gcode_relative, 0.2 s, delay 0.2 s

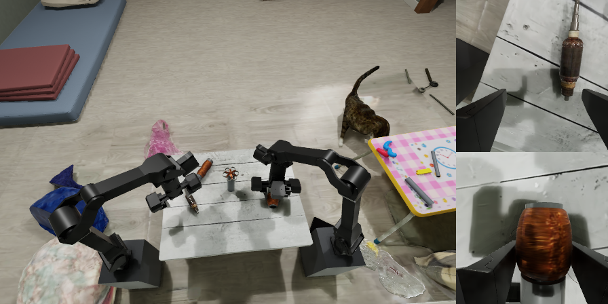R 194 -179 27, -35 4 -94, 12 99 -1, 42. L 175 189 102, 0 1 -100, 46 -89 -1, 69. Camera -167 13 902, 56 -2 -83, -6 -100 -1

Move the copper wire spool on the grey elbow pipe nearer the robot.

T1 G91 G1 X-3.5 Y-4.3 Z9.8 A0.0 B0.0 C0.0 S34.6
T2 G91 G1 X0.0 Y0.0 Z0.0 A0.0 B0.0 C0.0 S70.2
